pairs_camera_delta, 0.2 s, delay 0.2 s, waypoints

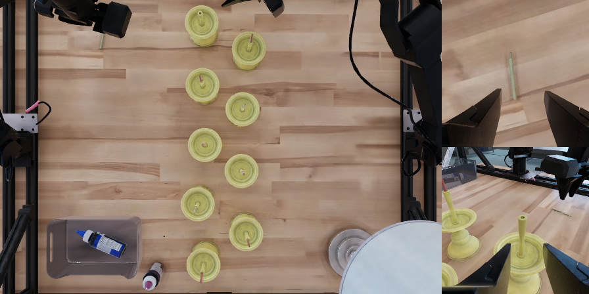R 4 -304 727, -80 53 29, -55 -83 2, 25. L -273 -267 790, 5 8 100, 95 30 -7, 34. Camera 852, 0 0 -100

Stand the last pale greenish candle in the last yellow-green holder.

R: position x=+0 y=+0 z=+1 rotation rx=-0.4 ry=+0.2 rz=+0.6 grip=+1 | L: position x=-7 y=-1 z=+3 rotation rx=-1.3 ry=-4.1 rz=-6.7 grip=+1
